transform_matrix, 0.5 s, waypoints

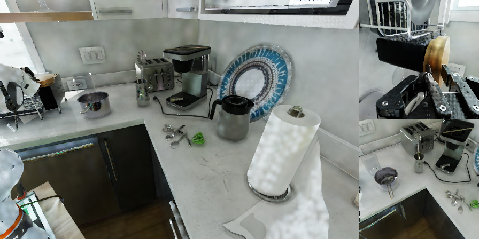R 303 558 225, 46 78 -42, 17 39 91, 24. Camera 147 -557 527, 63 57 -53, 66 -75 -1
matrix: -0.870 0.173 0.462 0.303 0.491 0.388 0.780 0.558 -0.044 0.905 -0.423 0.225; gripper: 0.024

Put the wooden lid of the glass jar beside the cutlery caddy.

matrix: -0.870 0.177 0.459 0.304 0.491 0.381 0.784 0.564 -0.036 0.907 -0.419 0.220; gripper: 0.041
